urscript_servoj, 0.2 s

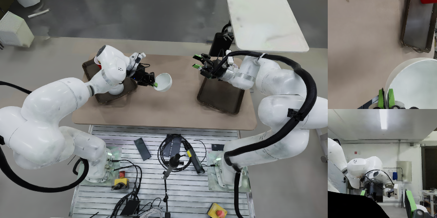R joints 5 -5 -4 -145 107 72 -137, 420 -134 353, 0 91 42, 100 0 0, 57. L joints -18 -25 -12 -146 -57 130 7, 357 75 211, 0 -68 -74, 0 -74 68, 5. Camera -208 14 1062, 44 0 -90, 4 -100 2
servoj([0.0795, -0.0858, -0.0628, -2.5384, 1.8640, 1.2526, -2.3946]) # right
rq_move(86) # right
servoj([-0.3158, -0.4435, -0.2020, -2.5513, -1.0008, 2.2636, 0.1149]) # left
rq_move(241) # left

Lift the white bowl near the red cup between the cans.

rq_move(89) # right
servoj([-0.3339, -0.4202, -0.1542, -2.5254, -1.0930, 2.2369, 0.1929]) # left
rq_move(255) # left
